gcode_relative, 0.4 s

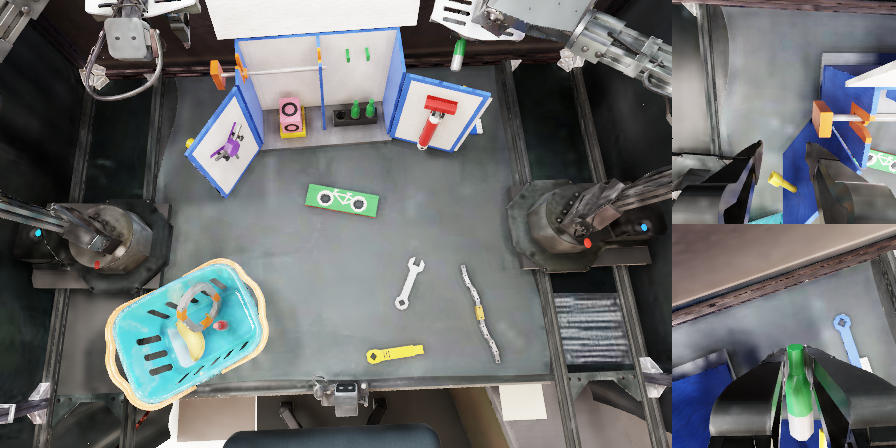R 324 -242 233, 53 -9 -84, -27 -96 -6, 9. L 275 264 293, 0 -1 -100, 4 -100 1, 32. Camera -182 14 814, 25 -1 -97, -5 -100 -1

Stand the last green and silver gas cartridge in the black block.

T1 G91 G1 X-23.0 Y43.0 Z74.9 A-2.4 B-12.7 C2.8 S0.0
T2 G91 G1 X0.0 Y0.0 Z0.0 A0.0 B0.0 C0.0 S32.5
